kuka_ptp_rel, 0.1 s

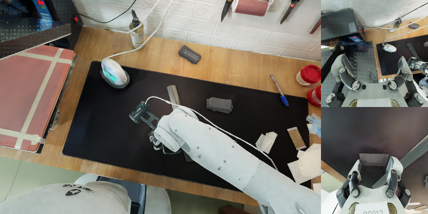R joints 9 -36 -15 -121 1 8 69, 351 -128 23, 13 23 -97, 87 -49 0, 74. L joints 117 64 -121 -71 -58 8 -62, 559 236 388, 54 -8 -84, -14 -99 0, 126. Camera 202 -162 774, 30 6 -95, 21 -98 0

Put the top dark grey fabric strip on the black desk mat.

R: PTP_REL {A1 0.07, A2 -0.24, A3 -0.59, A4 0.01, A5 -0.06, A6 0.12, A7 -0.44}
R: GRIP(72.3)
